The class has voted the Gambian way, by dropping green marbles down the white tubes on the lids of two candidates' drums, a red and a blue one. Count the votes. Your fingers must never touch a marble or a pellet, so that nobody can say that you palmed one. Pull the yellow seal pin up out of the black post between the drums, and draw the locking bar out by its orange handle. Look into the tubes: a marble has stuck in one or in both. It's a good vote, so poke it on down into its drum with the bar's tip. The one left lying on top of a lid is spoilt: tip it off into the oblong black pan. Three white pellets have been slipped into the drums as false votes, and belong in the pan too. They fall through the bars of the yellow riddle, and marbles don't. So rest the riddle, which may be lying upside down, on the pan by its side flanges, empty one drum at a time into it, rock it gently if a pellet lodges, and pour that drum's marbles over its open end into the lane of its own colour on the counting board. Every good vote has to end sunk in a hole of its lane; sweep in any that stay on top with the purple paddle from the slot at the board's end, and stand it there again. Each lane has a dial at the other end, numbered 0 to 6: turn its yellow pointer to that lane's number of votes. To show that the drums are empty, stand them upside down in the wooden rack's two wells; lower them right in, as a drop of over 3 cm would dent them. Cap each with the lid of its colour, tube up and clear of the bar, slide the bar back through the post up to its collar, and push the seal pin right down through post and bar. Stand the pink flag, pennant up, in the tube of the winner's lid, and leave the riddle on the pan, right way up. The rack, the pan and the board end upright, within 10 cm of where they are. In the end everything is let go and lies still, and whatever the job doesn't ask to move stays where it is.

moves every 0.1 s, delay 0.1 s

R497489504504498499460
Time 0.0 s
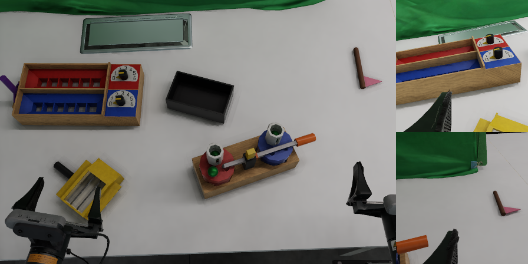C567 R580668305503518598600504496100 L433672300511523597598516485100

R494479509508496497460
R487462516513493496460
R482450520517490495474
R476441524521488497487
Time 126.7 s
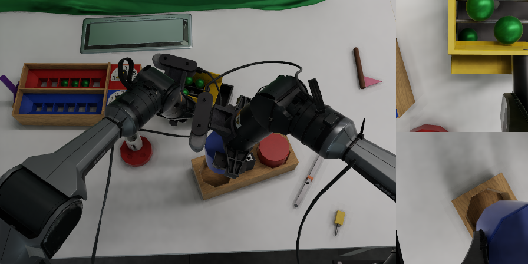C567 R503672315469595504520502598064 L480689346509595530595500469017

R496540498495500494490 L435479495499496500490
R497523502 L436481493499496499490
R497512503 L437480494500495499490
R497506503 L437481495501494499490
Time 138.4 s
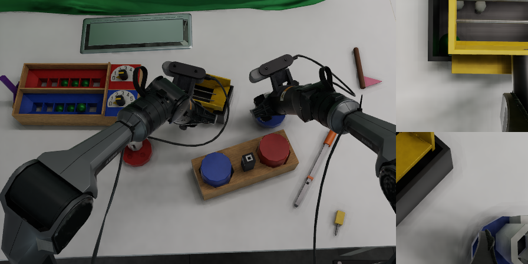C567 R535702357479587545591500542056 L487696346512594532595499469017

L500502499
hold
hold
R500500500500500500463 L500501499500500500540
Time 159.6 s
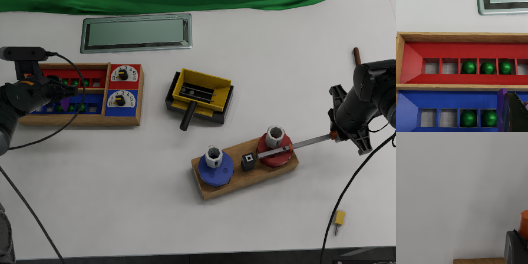C567 R567690328500600500526500403017 L415681359502576565600500496014

R487501497 L505516500
R491501497 L509510500
R494500498 L512506500
R495500498 L514504500500500499490
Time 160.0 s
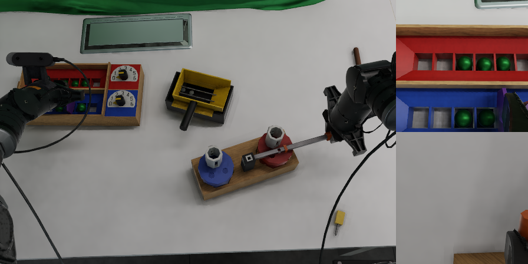C567 R565690328501600500526500404017 L418685359502576565600500496014

R495500498 L513503499
R496500498 L514502498
R496500498 L513501498
R496500498 L513500499
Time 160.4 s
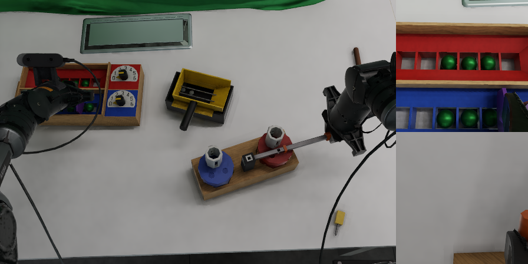C567 R564690328501600500527500404017 L423686359503577564600499496014

R498500498 L512499499
L508498500
L503497500
L500497500
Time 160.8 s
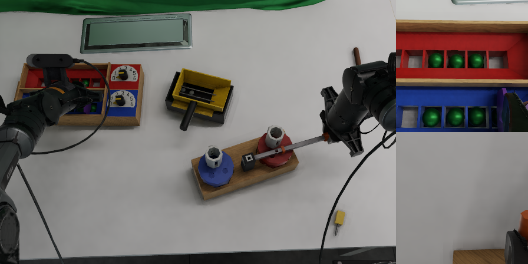C567 R564690327501600500527500404017 L426686359503577564600499496014

L499497500
L499497500
L499497500
L500498500
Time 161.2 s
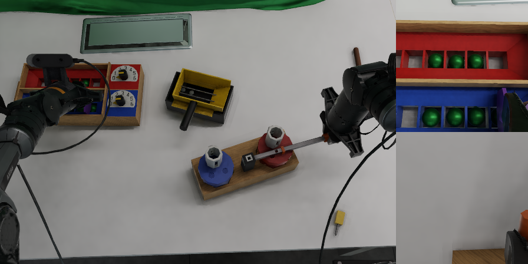C567 R564690327501600500526500403017 L426686359503577564600499496014

hold
hold
hold
hold
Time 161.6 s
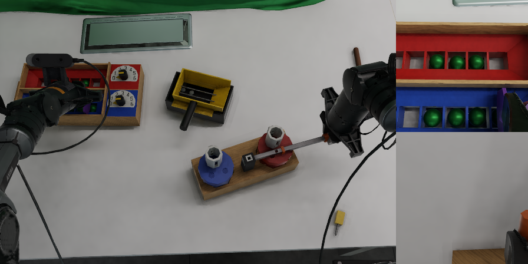C567 R564690327501600500526500403017 L426686359503577564600500496014

R494500499 L500491500
R487501498 L500483500
R482501496 L499471501
R480501496 L497462502
